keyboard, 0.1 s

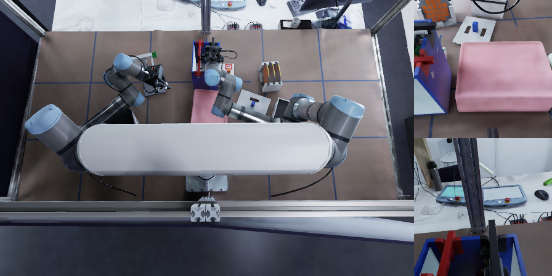R 20 1320 791, 2 59 81, 100 6 -7, 14. L -228 1306 572, 57 82 -6, -9 0 -100, 0. Camera 1607, -1 98 21, 100 1 0

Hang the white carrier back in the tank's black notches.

R> f1 x14
